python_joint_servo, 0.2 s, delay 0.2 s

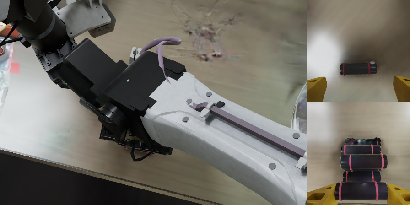R joints 61 116 90 -58 14 60, 230 42 67, 25 -1 -97, 1 -100 1, 50. L joints -15 100 65 -43 8 31, 335 191 54, 17 -18 -97, -73 -69 0, 75. Camera 2 0 703, 40 5 -92, 21 -98 4
right.servo_j([1.065, 2.022, 1.574, -1.008, 0.236, 1.047])
right.gripper.move(0.050)
left.servo_j([-0.254, 1.741, 1.141, -0.759, 0.142, 0.547])
left.gripper.move(0.075)

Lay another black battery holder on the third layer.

right.servo_j([1.059, 2.048, 1.559, -0.977, 0.233, 1.040])
right.gripper.move(0.040)
left.servo_j([-0.254, 1.771, 1.083, -0.673, 0.137, 0.525])
left.gripper.move(0.074)
